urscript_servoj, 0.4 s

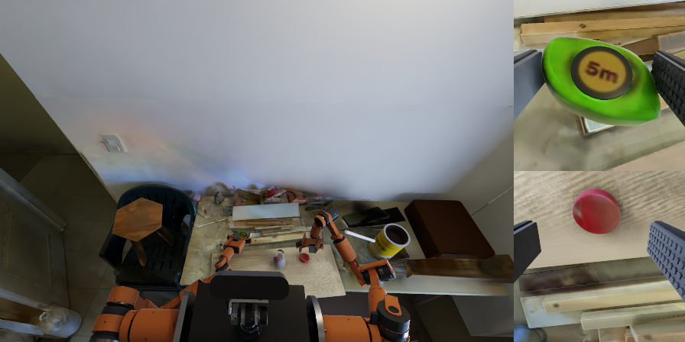R joints 143 -68 -124 -91 49 122 -141, 409 -281 123, 0 -1 -100, 1 100 -1, 71. L joints -87 -93 151 -106 38 68 -54, 504 69 101, 74 -23 -64, -18 -97 14, 68. Camera -80 -14 1319, 66 1 -75, 3 -100 1
servoj([2.4938, -1.1809, -2.1719, -1.5825, 0.8479, 2.1370, -2.4601]) # right
rq_move(7) # right
servoj([-1.5122, -1.6232, 2.6377, -1.8436, 0.6684, 1.1914, -0.9448]) # left
rq_move(16) # left

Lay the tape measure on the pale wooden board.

rq_move(0) # right
servoj([-1.2104, -1.5722, 2.6545, -2.0348, 0.8345, 1.1907, -0.8780]) # left
rq_move(53) # left
